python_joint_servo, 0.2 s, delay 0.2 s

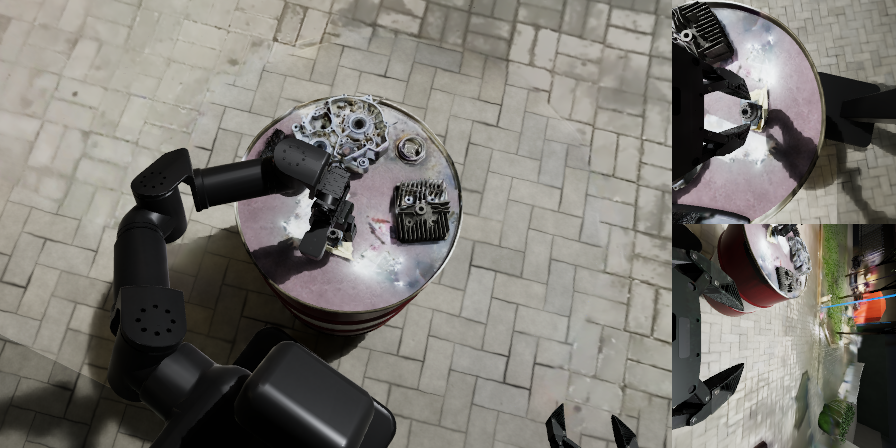R joints 7 -10 -45 -130 26 49 87, 379 -436 209, 75 33 -58, 40 -92 0, 95. L joints -52 46 -65 -89 -28 -38 -82, 398 183 52, -8 -6 -99, -23 97 -4, 48. Camera 140 -14 1320, 21 16 -96, 59 -81 0
right.servo_j([0.121, -0.169, -0.783, -2.267, 0.445, 0.859, 1.522])
right.gripper.move(0.095)
left.servo_j([-0.906, 0.798, -1.139, -1.549, -0.495, -0.666, -1.423])
left.gripper.move(0.048)

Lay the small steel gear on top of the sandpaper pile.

left.servo_j([-0.929, 0.824, -1.124, -1.613, -0.434, -0.638, -1.491])
left.gripper.move(0.088)
